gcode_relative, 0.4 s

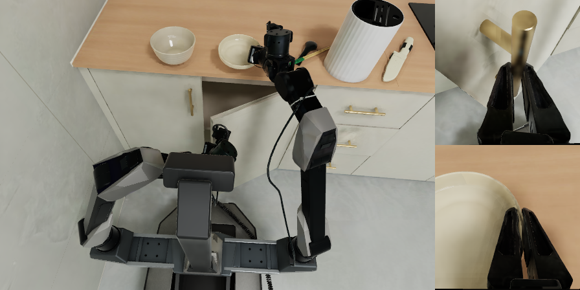R 532 -153 273, 93 17 -32, 11 -98 -19, 8. L 292 -61 61, 81 -30 -51, -35 -94 1, 10. Camera -172 -39 797, 53 1 -85, 5 -100 2

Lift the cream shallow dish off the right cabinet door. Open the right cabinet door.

T1 G91 G1 X0.2 Y1.2 Z0.3 A0.0 B0.0 C0.0 S0.0
T2 G91 G1 X-12.4 Y-8.7 Z0.6 A0.5 B0.9 C0.1 S0.0
